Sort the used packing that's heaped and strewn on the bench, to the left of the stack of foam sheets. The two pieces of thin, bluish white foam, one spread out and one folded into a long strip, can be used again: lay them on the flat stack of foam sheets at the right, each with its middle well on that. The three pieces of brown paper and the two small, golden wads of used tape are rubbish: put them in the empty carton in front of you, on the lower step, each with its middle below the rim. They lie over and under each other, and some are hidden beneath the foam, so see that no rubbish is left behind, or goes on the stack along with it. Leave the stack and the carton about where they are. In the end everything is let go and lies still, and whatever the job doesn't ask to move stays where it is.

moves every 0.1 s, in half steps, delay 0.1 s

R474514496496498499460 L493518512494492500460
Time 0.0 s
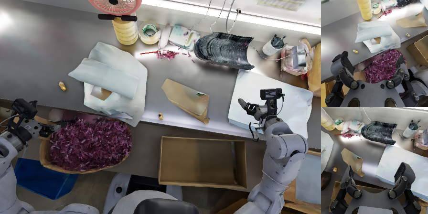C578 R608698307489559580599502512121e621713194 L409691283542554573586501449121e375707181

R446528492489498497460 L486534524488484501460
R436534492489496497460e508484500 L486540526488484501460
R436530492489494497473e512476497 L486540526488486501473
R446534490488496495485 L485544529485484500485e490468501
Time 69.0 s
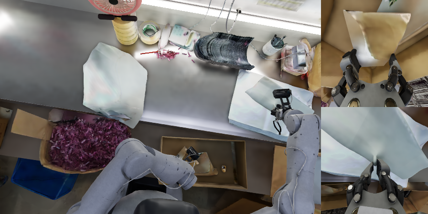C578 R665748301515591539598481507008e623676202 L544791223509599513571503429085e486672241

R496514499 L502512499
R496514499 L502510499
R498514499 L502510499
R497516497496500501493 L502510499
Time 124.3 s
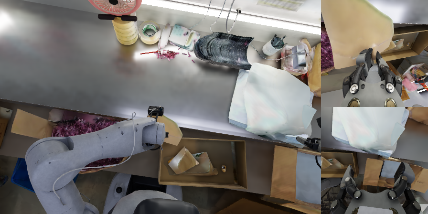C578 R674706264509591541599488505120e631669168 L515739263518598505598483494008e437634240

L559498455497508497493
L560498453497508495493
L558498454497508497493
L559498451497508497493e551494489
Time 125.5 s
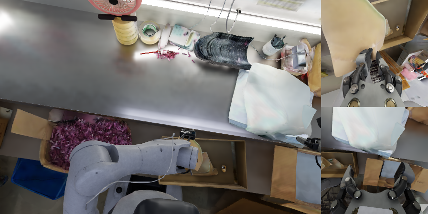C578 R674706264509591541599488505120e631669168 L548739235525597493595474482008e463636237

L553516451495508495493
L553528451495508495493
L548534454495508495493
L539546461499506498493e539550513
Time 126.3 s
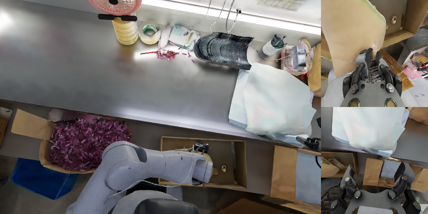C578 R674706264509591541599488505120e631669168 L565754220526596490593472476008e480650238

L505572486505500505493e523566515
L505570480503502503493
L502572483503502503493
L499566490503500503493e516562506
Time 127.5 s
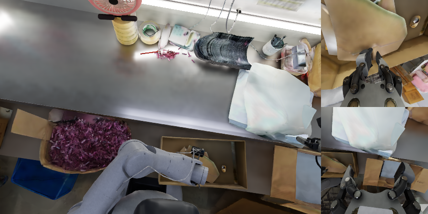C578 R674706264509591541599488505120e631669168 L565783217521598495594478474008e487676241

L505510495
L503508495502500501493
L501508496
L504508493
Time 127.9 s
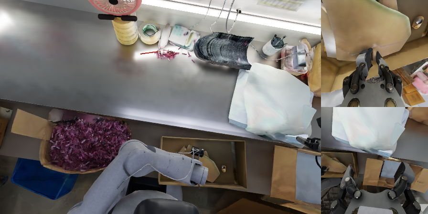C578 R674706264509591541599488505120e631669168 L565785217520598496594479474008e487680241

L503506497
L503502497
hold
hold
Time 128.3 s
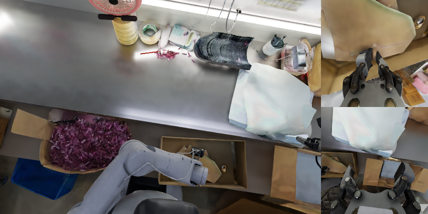C578 R674706264509591541599488505120e631669168 L566786216520598496594479474008e487682241

hold
hold
hold
hold
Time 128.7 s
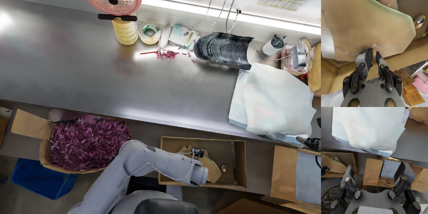C578 R674706264509591541599488505120e631669168 L566786216520598496594479474008e487682241

hold
hold
hold
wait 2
L500500500500500500530
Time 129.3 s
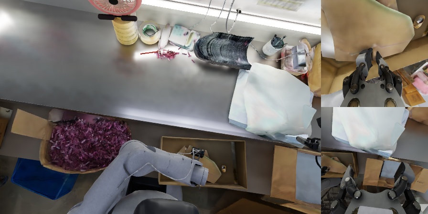C578 R674706264509591541599488505120e631669168 L566786216520598496594479474008e487682241

L500500500500500500530
L500500500500500500523
L500500500500500500506
hold
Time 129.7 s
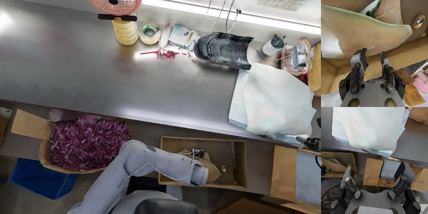C578 R674706264509591541599488505120e631669168 L566786216520598496594479474036e487682241

hold
hold
L498462501
L497422503
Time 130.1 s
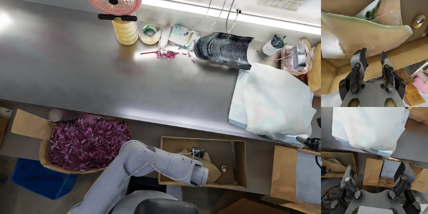C578 R674706264509591541599488505120e631669168 L566785216520598496594480474037e487680241

L493402512e481412505
L488402518e478404502
L479404524
L474406526
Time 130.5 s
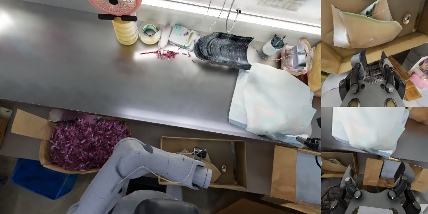C578 R674706264509591541599488505120e631669168 L564767217520598496594480474037e483666242

L468408529
L466410530e455404485
L465414532e455398473
L461414539
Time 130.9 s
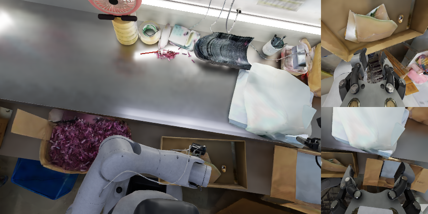C578 R674706264509591541599488505120e631669168 L557749221520598495594479474037e474651242

L476448527
L492480510e489478490
Le502488491
hold
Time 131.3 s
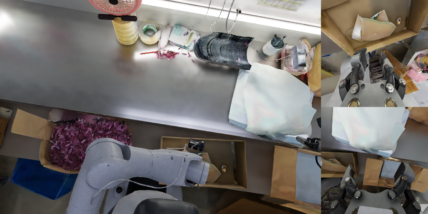C578 R674706264509591541599488505120e631669168 L554740226521598496594479474037e469642240

hold
hold
hold
hold
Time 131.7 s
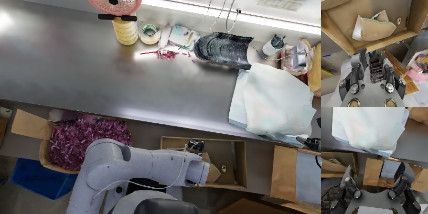C578 R674706264509591541599488505120e631669168 L553740226521598496594479474037e469641239

hold
hold
hold
hold
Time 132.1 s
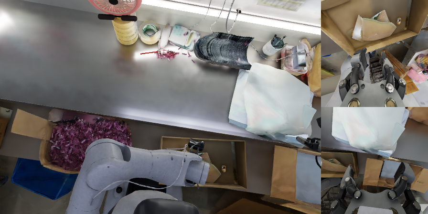C578 R674706264509591541599488505120e631669168 L553740226521598496594479474037e469641239

hold
hold
hold
hold
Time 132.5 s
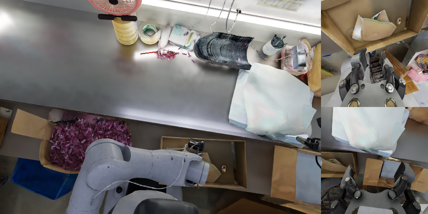C578 R674706264509591541599488505120e631669168 L553740226521598496594479474037e469641239

done
